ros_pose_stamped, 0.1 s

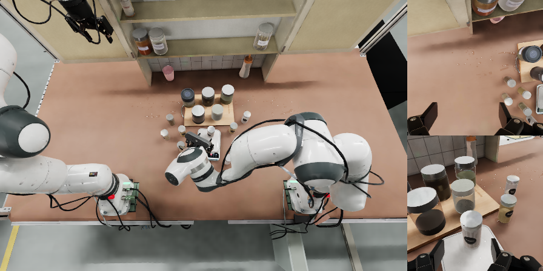R 244 22 151, 72 -39 -58, -48 -88 -1, 65. L 523 439 533, 2 -3 -100, -15 -99 2, 85. Camera -92 24 1048, 36 1 -93, -1 -100 -1
right_pose: {position: {x: 0.2436, y: 0.0216, z: 0.1505}, orientation: {x: 0.860, y: -0.224, z: 0.446, w: 0.109}}
right_gripper: {position: 0.0647}
left_pose: {position: {x: 0.5232, y: 0.4390, z: 0.5327}, orientation: {x: 0.997, y: -0.077, z: 0.011, w: 0.013}}
left_gripper: {position: 0.0847}

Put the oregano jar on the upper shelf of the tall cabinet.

right_pose: {position: {x: 0.2510, y: 0.0234, z: 0.1503}, orientation: {x: 0.846, y: -0.236, z: 0.459, w: 0.131}}
right_gripper: {position: 0.0650}
